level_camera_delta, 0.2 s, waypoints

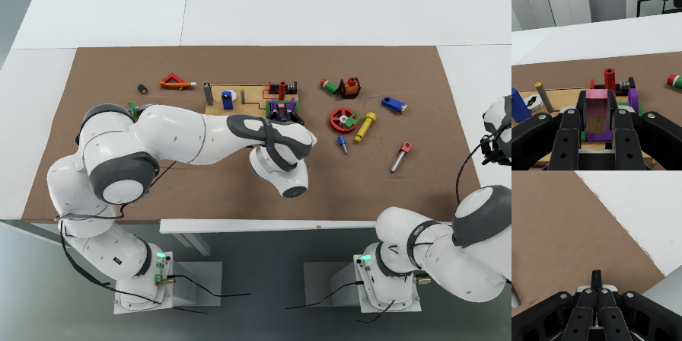R 708 907 444, -1 100 0, 72 1 -70, 0. L 67 888 641, -6 23 97, 99 12 4, 24. Camera 1049, -2 91 42, 100 2 0

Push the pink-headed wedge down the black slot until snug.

R500500500500500500501 L511529509507508487476
